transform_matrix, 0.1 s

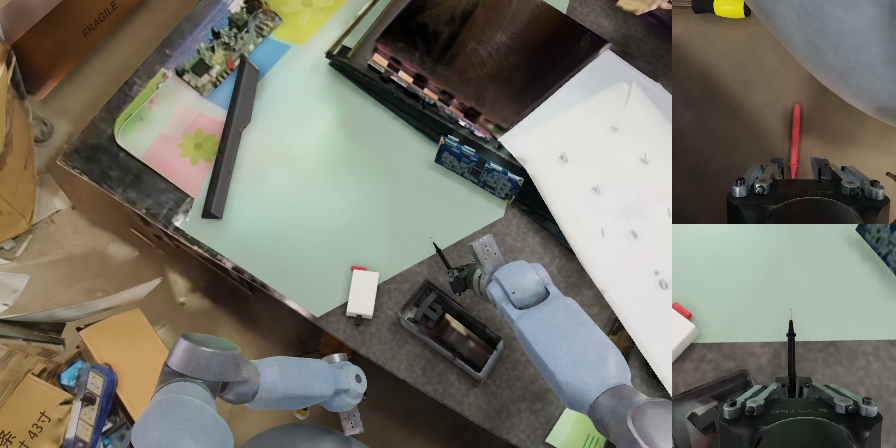R 552 88 349, 19 37 -91, 89 -46 0, 9. L 243 137 68, 4 -5 -100, -74 66 -6, 30. Camera 100 73 1669, 29 19 -94, 56 -83 0
right matrix: 0.419 0.887 0.195 0.552 0.805 -0.462 0.373 0.088 0.420 0.001 -0.907 0.349; gripper: 0.009
left matrix: -0.666 -0.744 0.043 0.243 -0.746 0.665 -0.046 0.137 0.006 -0.063 -0.998 0.068; gripper: 0.030

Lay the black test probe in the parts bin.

right matrix: 0.308 0.915 0.261 0.533 0.848 -0.388 0.360 0.066 0.430 0.111 -0.896 0.378; gripper: 0.000
left matrix: -0.665 -0.745 0.043 0.243 -0.746 0.664 -0.046 0.137 0.006 -0.063 -0.998 0.068
